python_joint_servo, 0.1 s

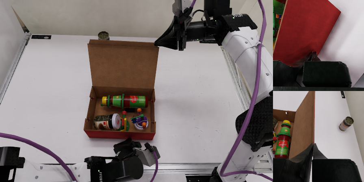R joints 8 111 111 -46 -70 -55, 430 -90 296, 10 96 -24, 98 -5 19, 2. L joints -82 92 31 19 -41 15, 166 0 39, 73 -46 -50, -68 -41 -61, 3. Camera -1 5 702, 51 -4 -86, -2 -100 4
right.servo_j([0.144, 1.933, 1.945, -0.794, -1.230, -0.955])
right.gripper.move(0.002)
left.servo_j([-1.425, 1.599, 0.550, 0.334, -0.707, 0.261])
left.gripper.move(0.003)

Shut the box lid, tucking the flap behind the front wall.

right.servo_j([0.171, 1.712, 1.618, -0.499, -1.166, -1.010])
right.gripper.move(0.000)
left.gripper.move(0.002)
